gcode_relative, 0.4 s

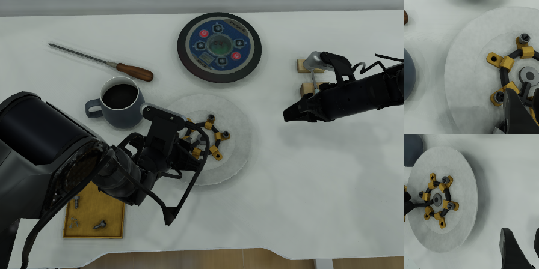R 389 -184 88, 16 64 -76, 27 -76 -59, 26. L 348 43 74, 60 -39 -70, -46 -88 9, 21. Camera 8 34 863, 41 -4 -91, -5 -100 2

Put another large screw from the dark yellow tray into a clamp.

T1 G91 G1 X0.0 Y0.0 Z0.0 A0.0 B0.0 C0.0 S26.1
T2 G91 G1 X-37.5 Y42.1 Z-1.3 A9.3 B10.4 C-8.1 S20.7
